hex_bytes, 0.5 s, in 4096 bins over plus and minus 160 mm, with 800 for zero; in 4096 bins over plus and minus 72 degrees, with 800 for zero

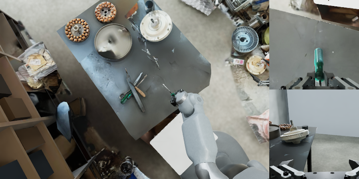R 616 1064 202, -69 27 67, 70 -1 72, 101. L 212 1163 58, -6 98 19, -63 10 -77, 18. Camera 1266, 0 100 8, 100 0 0

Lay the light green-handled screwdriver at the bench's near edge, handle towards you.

800800800800800800000A327839387B5834992FFF
